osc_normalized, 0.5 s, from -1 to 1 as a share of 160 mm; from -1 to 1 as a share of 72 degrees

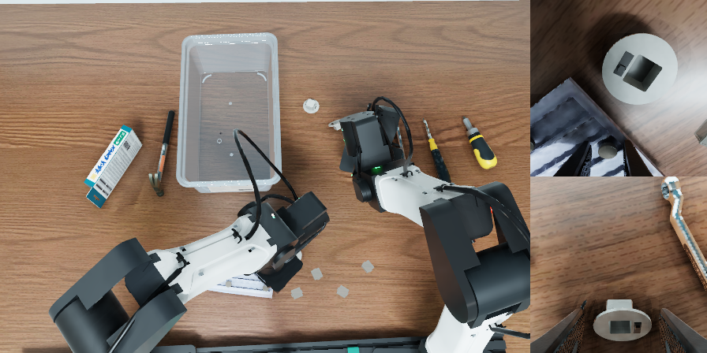R 410 -174 21, 60 -18 -78, -27 -96 1, 47. L 175 27 24, -2 1 -100, -68 -73 0, 20. Camera 24 4 926, 34 3 -94, 0 -100 -3

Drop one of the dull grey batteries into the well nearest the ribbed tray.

[0.000, 0.000, 0.000, 0.000, 0.000, 0.000, 0.49, 0.000, 0.000, 0.000, 0.000, 0.000, 0.000, 0.86]
